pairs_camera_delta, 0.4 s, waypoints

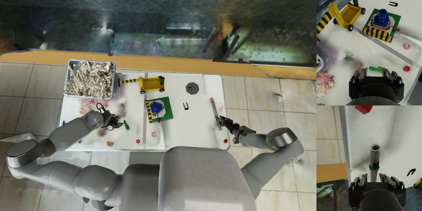R 437 82 1419, -31 -40 86, -95 6 -31, 39. L -245 101 1289, 34 6 94, 57 78 -25, 46. Camera 1388, 1 -31 -95

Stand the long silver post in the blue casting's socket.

R: position x=-8 y=-8 z=+18 rotation rx=+0.0 ry=-0.2 rz=-0.1 grip=-1 | L: position x=+0 y=+0 z=+0 grip=-1
